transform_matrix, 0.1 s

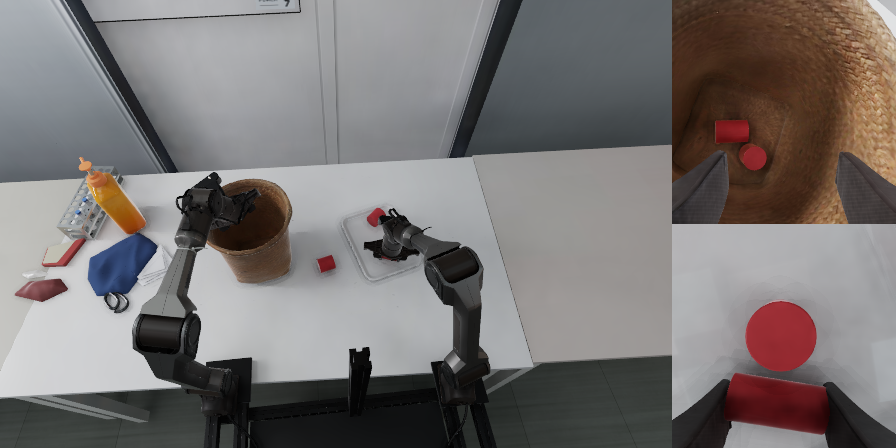R 375 -179 23, 17 -4 -98, -19 -98 0, 51. L 387 236 273, 49 -8 -87, 42 -85 32, 61. Camera -192 -12 1057, 56 0 -83, -4 -100 -3
right matrix: 0.966 -0.193 0.171 0.375 -0.190 -0.981 -0.035 -0.179 0.174 0.001 -0.985 0.023; gripper: 0.051
left matrix: 0.762 0.418 0.494 0.387 0.521 -0.849 -0.085 0.236 0.384 0.322 -0.865 0.273; gripper: 0.061

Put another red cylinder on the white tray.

right matrix: 0.968 -0.193 0.163 0.373 -0.190 -0.981 -0.034 -0.178 0.167 0.002 -0.986 0.020; gripper: 0.010
left matrix: 0.763 0.419 0.493 0.387 0.521 -0.849 -0.084 0.236 0.383 0.321 -0.866 0.272; gripper: 0.062
